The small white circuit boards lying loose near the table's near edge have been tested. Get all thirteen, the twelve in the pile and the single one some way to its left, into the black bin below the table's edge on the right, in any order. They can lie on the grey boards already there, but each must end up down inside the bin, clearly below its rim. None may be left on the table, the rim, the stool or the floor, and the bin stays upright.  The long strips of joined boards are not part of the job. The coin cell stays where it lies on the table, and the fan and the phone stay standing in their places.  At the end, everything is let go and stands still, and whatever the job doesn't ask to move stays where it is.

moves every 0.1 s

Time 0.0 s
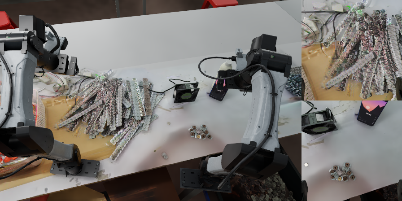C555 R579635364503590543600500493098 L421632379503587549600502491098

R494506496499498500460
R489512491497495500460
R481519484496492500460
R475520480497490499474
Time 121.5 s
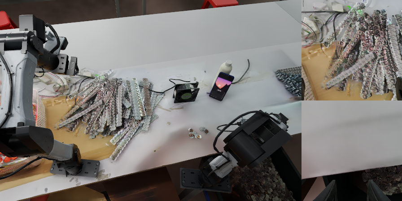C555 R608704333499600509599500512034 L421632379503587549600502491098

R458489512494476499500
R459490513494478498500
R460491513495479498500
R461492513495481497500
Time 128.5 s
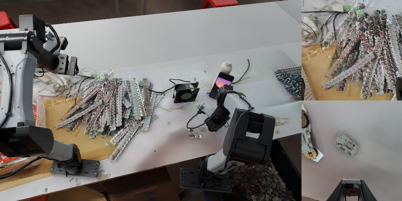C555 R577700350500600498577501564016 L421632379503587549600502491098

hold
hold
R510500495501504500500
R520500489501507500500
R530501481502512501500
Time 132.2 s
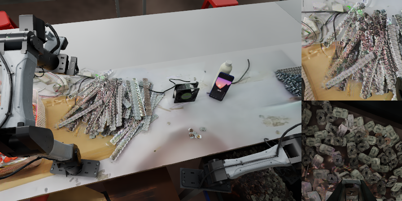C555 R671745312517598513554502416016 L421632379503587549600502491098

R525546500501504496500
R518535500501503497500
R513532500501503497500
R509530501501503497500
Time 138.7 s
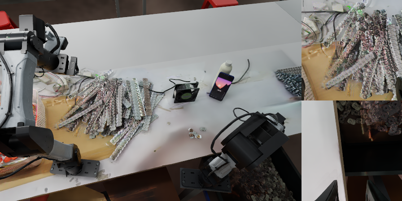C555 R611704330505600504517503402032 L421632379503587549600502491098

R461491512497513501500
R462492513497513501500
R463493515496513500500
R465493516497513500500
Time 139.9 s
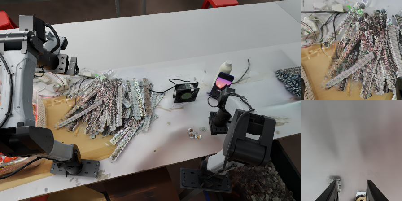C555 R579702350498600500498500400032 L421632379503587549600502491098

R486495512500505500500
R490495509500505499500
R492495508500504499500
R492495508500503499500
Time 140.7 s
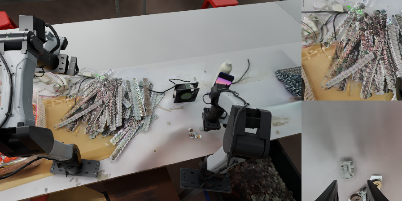C555 R572702354496600500493500400032 L421632379503587549600502491098

R496495506500502498500
R498495505
R499496503
R501496502
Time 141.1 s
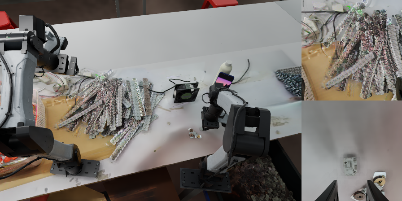C555 R571702355496600500491500400032 L421632379503587549600502491098

R501496502
R501496502
R501496502
R502496501
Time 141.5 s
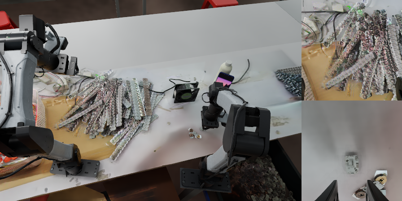C555 R571701356496600501491501400032 L421632379503587549600502491098

R502498499
R503499498
R502500499
R502500500
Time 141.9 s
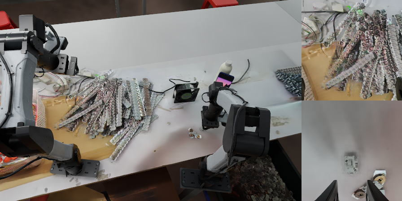C555 R571701356498600500491500400032 L421632379503587549600502491098

hold
hold
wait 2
R501509501500499501500
R501518501
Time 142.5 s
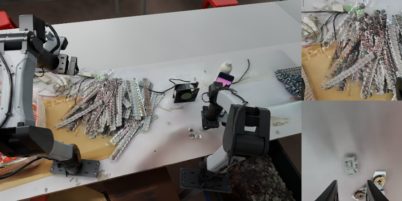C555 R571701356498600500491500400032 L421632379503587549600502491098

R501523502500498501500
R501524500
R501517500
R501510501
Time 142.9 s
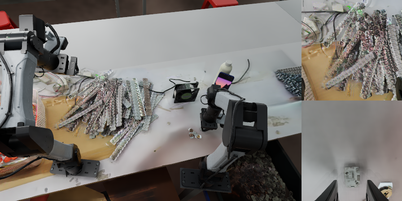C555 R571706356498600499492498400032 L421632379503587549600502491098

R500506500
R500506498
R500506497
R500506496
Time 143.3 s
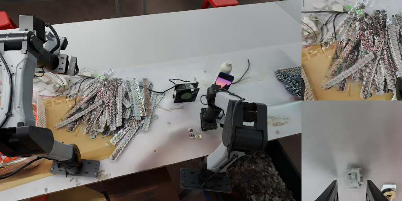C555 R571707357498600500492500400032 L421632379503587549600502491098

R500508497
R500510499
R499511500
R499510501
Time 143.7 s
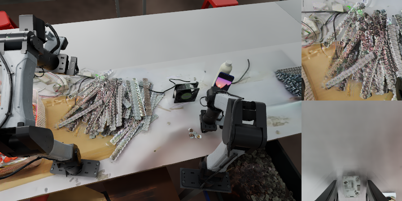C555 R572710356498600499493499400032 L421632379503587549600502491098

R499506501501500500478
R499505500501500500478
R499504498500500500488
R499504497499500501495
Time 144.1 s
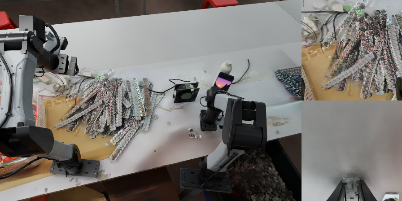C555 R572710356498600500493500400016 L421632379503587549600502491098

R499504496499500501495
R499504497499500501495
R499497497499500501505
R499490497
R500481497
R502471497
R506467499
R509468499
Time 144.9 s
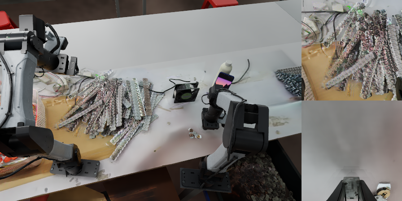C555 R573704356498600500493500400016 L421632379503587549600502491098

R506479496
R502486495
R499490497
R499491500
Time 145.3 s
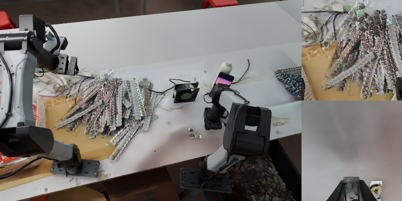C555 R574702354498600498493498400016 L421632379503587549600502491098

R499491502
R499491503
R499492503
R499494503
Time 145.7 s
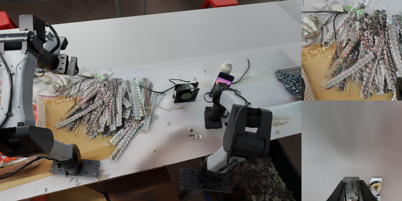C555 R574700355498600500493500400016 L421632379503587549600502491098

R499497501
hold
hold
hold
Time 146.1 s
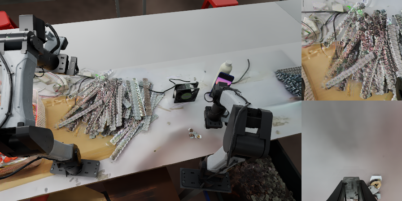C555 R574700355497600500493499400016 L421632379503587549600502491098

hold
R510500495500500499500
R520500489
R530501480500499497500
R533503473499498497500
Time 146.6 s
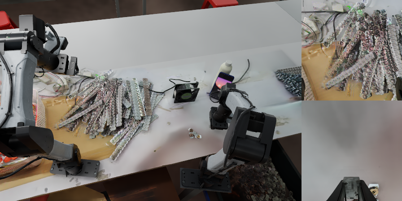C555 R581699352498600502490502400016 L421632379503587549600502491098

R534506468497497496500
R536507468497496496500
R536507468497495495500
R536507468497495495500
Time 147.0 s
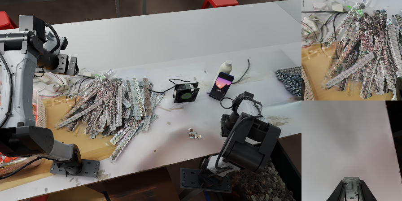C555 R591699344500600502489502401016 L421632379503587549600502491098

R536508470497494495500
R537509472498494495500
R537510472498494495500
R538510474498494495500
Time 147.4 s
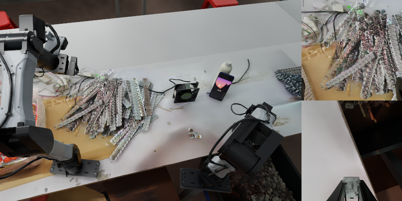C555 R603700333503600501488501401016 L421632379503587549600502491098

R539511476498494495500
R539513477498494495500
R540516479498494496500
R542516481498494495500
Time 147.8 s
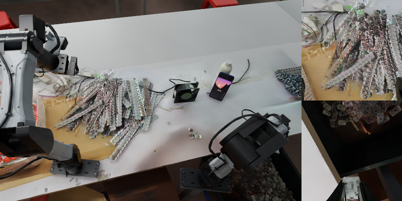C555 R614703324505600500489501401016 L421632379503587549600502491098

R544516483498494495500
R547515486499494494500
R549515487500495493500
R548517488499495493500
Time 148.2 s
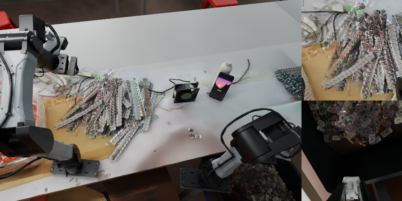C555 R626707318507600500490500400016 L421632379503587549600502491098

R548519489499496493500
R548521490499496494500
R548521490499497494500
R548523490499497494500
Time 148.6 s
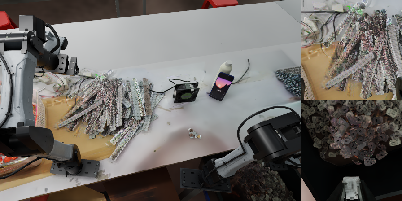C555 R637712314509600500491500400016 L421632379503587549600502491098

R547525491500497494500
R545527492500498494500
R543530494500498494500
R542532496500498494500
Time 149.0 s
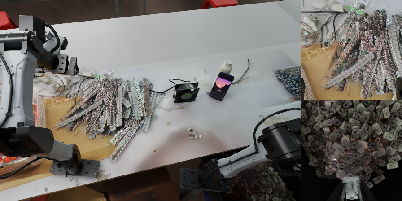C555 R651720309513599499492500400016 L421632379503587549600502491098

R541533497500498494500
R540535497500499494500
R539537497500499494500
R537539498500499494500
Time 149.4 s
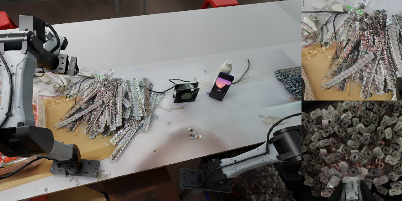C555 R663729308516599499493500400016 L421632379503587549600502491098

R535541499500499494500
R533542500500499495500
R532543500500499495500
R530544501500500495500
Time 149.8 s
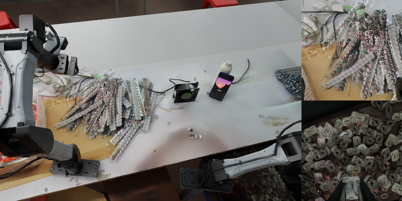C555 R672741307519598499494500400016 L421632379503587549600502491098

R527546501500500494500
R524547501500500495500
R516535501500500496500
R514532500499500496500
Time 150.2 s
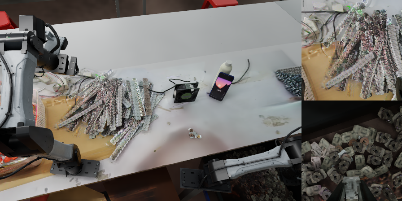C555 R678752308521598499494501400016 L421632379503587549600502491098

R512529500499500496500
R513532500499500495500
R509533500499500497500
R506530499
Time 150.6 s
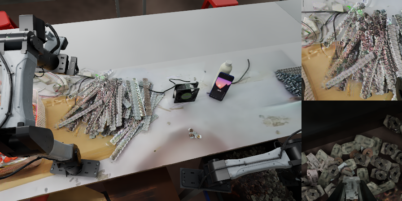C555 R682759308524597500494501400016 L421632379503587549600502491098

R506525499
R504519499499501497500
R502518499
R501519499
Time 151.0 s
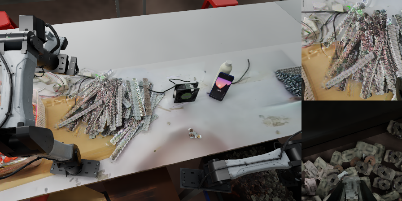C555 R683761308525597500494501400016 L421632379503587549600502491098

R500522499
R500523499
R500520498
R500518499499501498517
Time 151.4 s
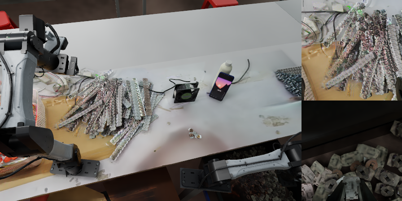C555 R684764308525597500494501400019 L421632379503587549600502491098

R499516499499501498517
R499515499499501498511
R497515498
R497515498
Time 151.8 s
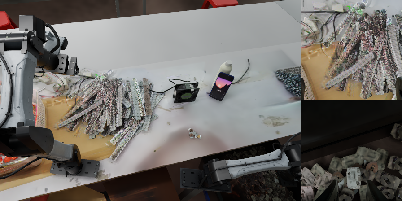C555 R685764308526597500494501400032 L421632379503587549600502491098

R496515498
R496513498
R497507498
R499502499
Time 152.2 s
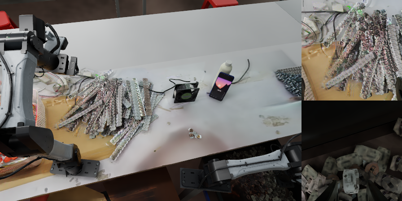C555 R684768308526596499494500400032 L421632379503587549600502491098

hold
hold
R497501500
R497500500
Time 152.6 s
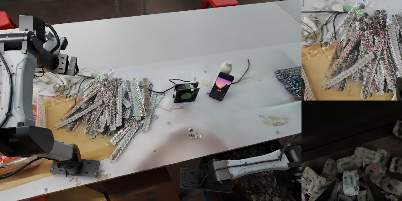C555 R684768308527596498494500400032 L421632379503587549600502491098

hold
hold
hold
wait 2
R497489499500500501505
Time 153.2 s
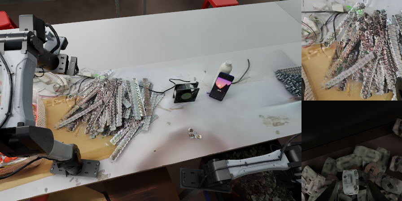C555 R684768307527596498493500400033 L421632379503587549600502491098

R493480499500500502505
R488462498
R491443499501499500500
R492427500501499498500
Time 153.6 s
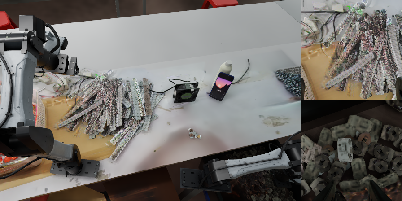C555 R676761306521598498493499400036 L421632379503587549600502491098

R489423501501499498500
R477428501501495500500
R468435501501492503500
R460442503501485504500
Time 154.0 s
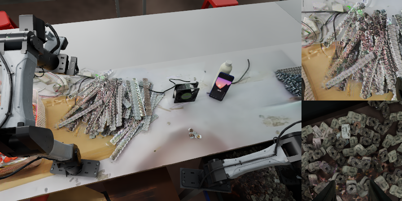C555 R668739306522598498496499400036 L421632379503587549600502491098

R457444506501479504500
R457451508501475504500
R460456511501474504500
R462463514501473503500
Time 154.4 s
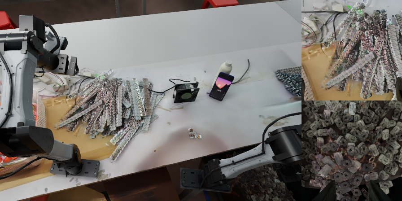C555 R656725306518598501514498401036 L421632379503587549600502491098

R460468515501473504500
R458470516501473504500
R459471516501473503500
R458473517501473503500
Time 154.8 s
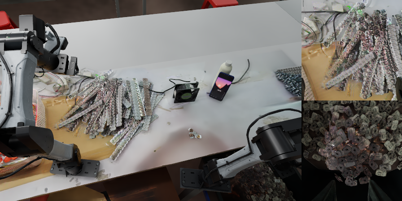C555 R643716310515599504537498407036 L421632379503587549600502491098

R457475518501472503500
R457478519501472503500
R456480519501472504500
R455481520501472504500
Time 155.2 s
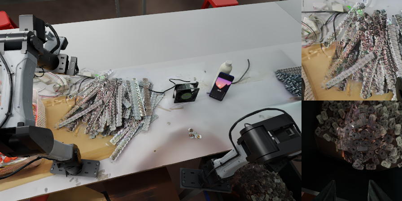C555 R631710315511599506559498419036 L421632379503587549600502491098

R455482520500472504500
R454484521500472504500
R453486521500472504500
R453488521500472504500
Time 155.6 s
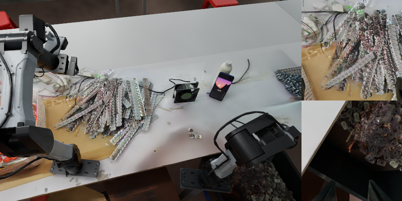C555 R619706322508599507579498438036 L421632379503587549600502491098

R453488521500473504500
R455489522499473503500
R455490522499474503500
R456492522499475503500
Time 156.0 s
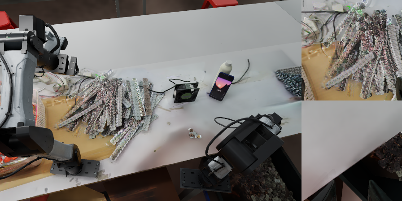C555 R606703331505600507593498463036 L421632379503587549600502491098

R457493520498476503500
R457494519498477503500
R458494519497477502500
R459493518497479501500
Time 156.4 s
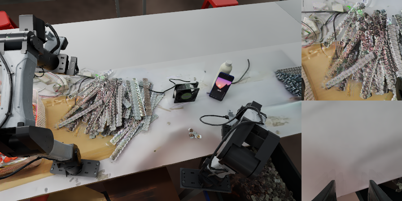C555 R593703339501600505599500489036 L421632379503587549600502491098

R459493518498480501500
R461492519498482501500
R462492520499483500500
R461492520499484500500
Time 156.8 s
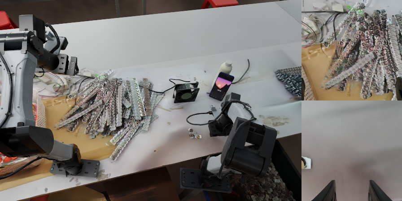C555 R581702344500600503599500510036 L421632379503587549600502491098

R460494518498485500500
R461494516498486500500
R474494512498491500500
R477494509499494500500
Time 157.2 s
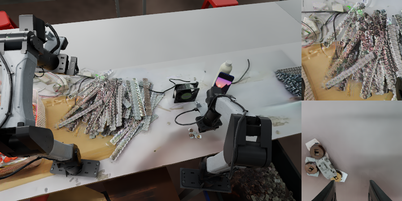C555 R568702350499600501596500529036 L421632379503587549600502491098

R479494507499495500500
R478495507499494500500
R480495507499495501500
R484495506499496501500
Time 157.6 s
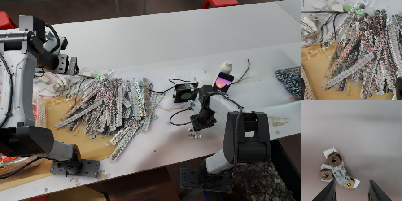C555 R562702352500600500594500535036 L421632379503587549600502491098

R486495504499497501500
R487495504499497500500
R488495503
R488495504499497501500
